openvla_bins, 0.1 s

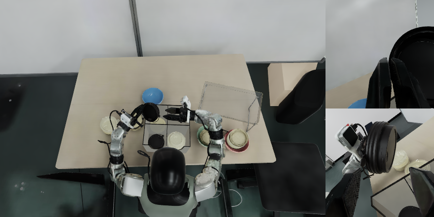R 17 25 919, -98 -8 16, 18 -43 88, 56. L -97 -8 932, 62 -78 6, 77 60 -22, 4. Camera 1078, -1 -50 -86

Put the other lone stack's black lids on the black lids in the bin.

128 128 128 128 128 128 176 128 128 128 128 128 128 0
